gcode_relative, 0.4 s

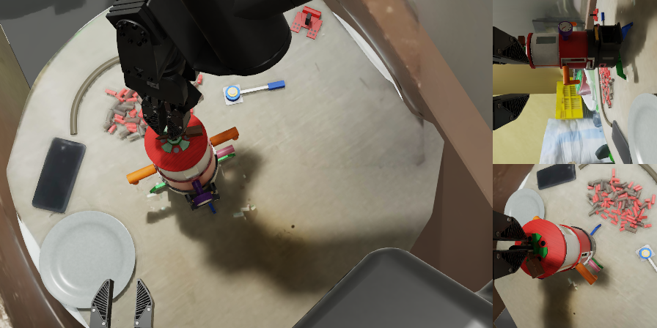R 412 -24 302, -14 21 -97, -84 -54 0, 12. L 284 170 212, 79 -59 -15, 60 80 3, 40. Camera 182 20 1005, 17 -13 -98, -61 -79 0

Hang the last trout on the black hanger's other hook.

T1 G91 G1 X-0.2 Y0.5 Z-4.4 A0.0 B0.0 C0.0 S0.0
T2 G91 G1 X0.0 Y0.0 Z0.0 A0.0 B0.0 C0.0 S41.3
